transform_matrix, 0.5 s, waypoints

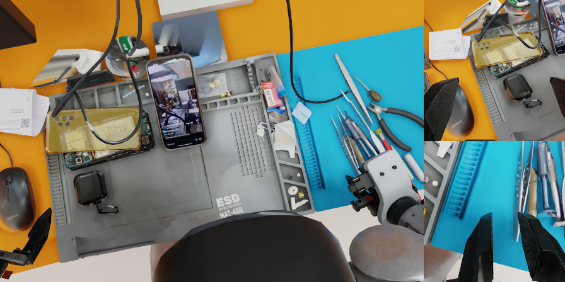R 109 -231 45, 59 15 -79, 27 -96 2, 22. L 162 273 173, 74 -33 -59, -38 -92 4, 82. Camera 104 18 698, 17 -4 -98, -21 -98 0
right matrix: 0.761 0.270 0.590 0.109 0.227 -0.963 0.148 -0.231 0.608 0.022 -0.794 0.045; gripper: 0.022
left matrix: 0.557 -0.383 0.737 0.162 -0.198 -0.923 -0.330 0.273 0.806 0.038 -0.590 0.173; gripper: 0.082

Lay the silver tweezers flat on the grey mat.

right matrix: 0.782 0.120 0.612 0.108 0.100 -0.993 0.066 -0.243 0.615 0.010 -0.788 0.037
left matrix: 0.558 -0.383 0.737 0.162 -0.199 -0.923 -0.329 0.273 0.806 0.037 -0.591 0.173
